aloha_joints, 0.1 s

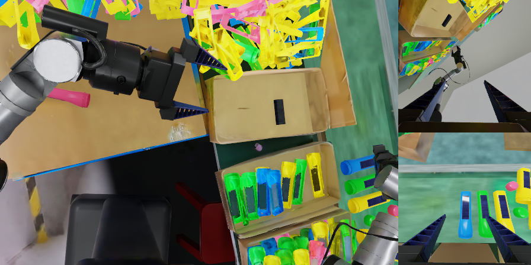R joints -3 -66 -20 -65 -37 65 -41, 262 -789 100, 18 -61 -77, -96 -28 1, 98. L joints -57 28 -30 -79 117 57 14, 407 -147 299, -4 -99 -17, 79 -13 60, 97. Camera 297 27 853, 4 -26 -96, 7 -96 27
[-0.991, 0.481, -0.528, -1.385, 2.036, 0.991, 0.237, 0.94, -0.055, -1.147, -0.356, -1.142, -0.643, 1.130, -0.708, 0.95]

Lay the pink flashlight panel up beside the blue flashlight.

[-0.991, 0.481, -0.528, -1.385, 2.036, 0.991, 0.237, 0.95, -0.044, -1.163, -0.375, -1.161, -0.654, 1.151, -0.706, 0.95]
